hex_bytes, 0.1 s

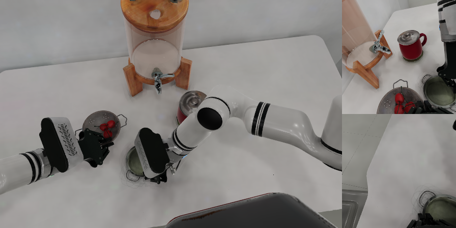R -62 742 175, -44 88 -16, -35 0 94, 8. L -157 650 233, 50 72 49, 40 31 -86, 6. Camera 772, 0 90 43, 100 0 0

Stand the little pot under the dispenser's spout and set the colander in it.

800800800800800800FFF800800800800800800FFF
